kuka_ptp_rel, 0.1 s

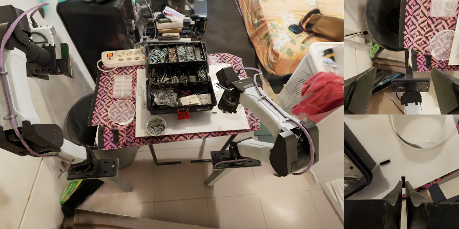R joints 16 64 44 -54 17 45, 200 -282 69, 34 -21 -91, -53 -85 0, 5. L joints 11 85 110 -88 5 10, 269 352 287, 46 -1 -89, -1 -100 1, 87. Camera -199 -20 836, 46 -3 -89, -7 -100 -1

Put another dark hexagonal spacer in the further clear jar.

R: PTP_REL {A1 -0.37, A2 0.44, A3 0.28, A4 0.77, A5 -0.05, A6 -0.96}
R: GRIP(0.0)
